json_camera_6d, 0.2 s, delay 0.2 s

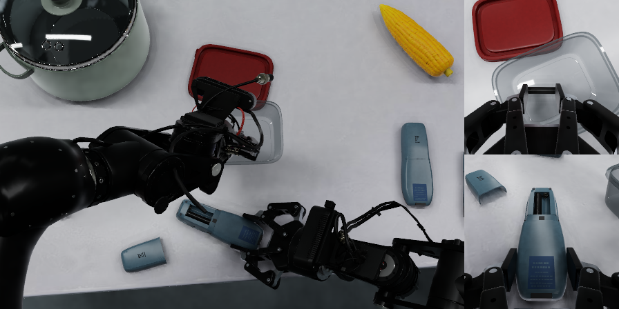R 19 133 858, -76 -12 64, 38 -88 28, 53. L -8 -38 893, 17 -14 97, 93 36 -11, 41. Camera 877, -1 -31 -95
{"right": {"position": [0.019, 0.133, 0.858], "rotation": [-0.531, -0.455, -0.715, 0.379, -0.882, 0.279], "gripper": 0.053}, "left": {"position": [-0.008, -0.038, 0.893], "rotation": [0.336, -0.921, -0.197, 0.926, 0.362, -0.111], "gripper": 0.041}}

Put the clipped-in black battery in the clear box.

{"right": {"position": [0.019, 0.133, 0.858], "rotation": [-0.531, -0.455, -0.715, 0.379, -0.882, 0.280], "gripper": 0.012}, "left": {"position": [-0.003, -0.039, 0.891], "rotation": [0.331, -0.921, -0.207, 0.926, 0.358, -0.115], "gripper": 0.034}}
